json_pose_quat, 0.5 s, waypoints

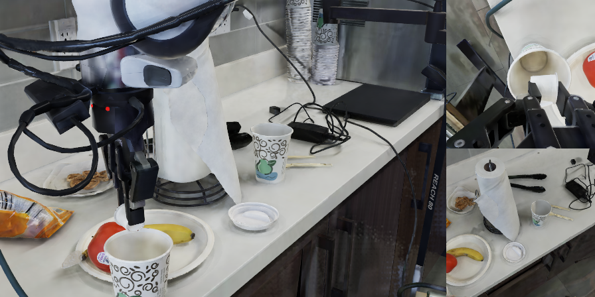R 455 97 168, -1 0 -100, 79 -62 -1, 26. Camera 113 639 499, 35 -87 -36, -93 -37 0
{"arm": {"position": [0.455, 0.097, 0.168], "rotation": [0.005, -0.899, -0.437, 0.005], "gripper": 0.026}}

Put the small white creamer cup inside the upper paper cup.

{"arm": {"position": [0.451, 0.093, 0.141], "rotation": [-0.001, -0.905, -0.426, 0.004], "gripper": 0.000}}
